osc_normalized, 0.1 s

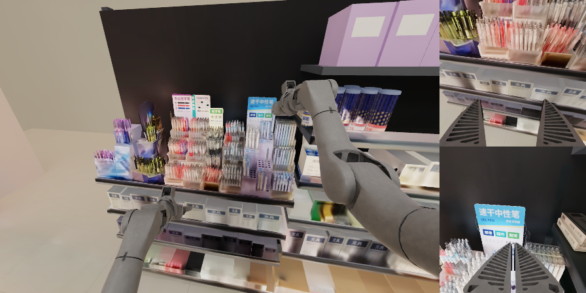R 781 -265 442, 92 -1 -39, 0 -100 0, 4. L 533 221 44, 77 -1 -64, -1 -100 0, 119. Base. Camera -108 23 678, 90 -1 -44, -1 -100 -1

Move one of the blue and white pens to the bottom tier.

[-0.069, 0.017, 0.015, -0.004, -0.006, 0.002, 0.99, 0.000, 0.000, 0.000, 0.000, 0.000, 0.000, -0.98, 0.000, 0.000, 0.000]
